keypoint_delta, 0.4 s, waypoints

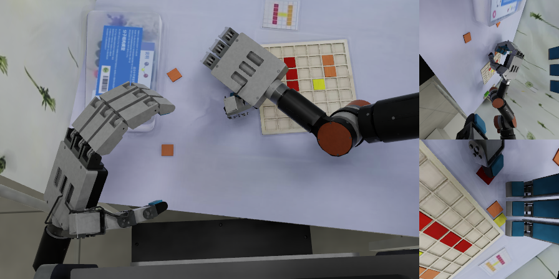R 52 895 391, 22 96 20, 28 13 -95, 18, tips -100 -70 133, -90 -98 127, -65 -115 124, -39 -130 119. L -96 722 152, 76 62 19, -4 -26 97, 141, tips -105 37 147, -155 202 129, -125 219 128, -94 233 128. Camera 907, 0 96 28, 100 0 0

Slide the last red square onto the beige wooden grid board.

R510501520507498500501500489t501499499i500501499m500500500r500500500 L500500500500499504500501495t500500500i500500500m500499500r500501500
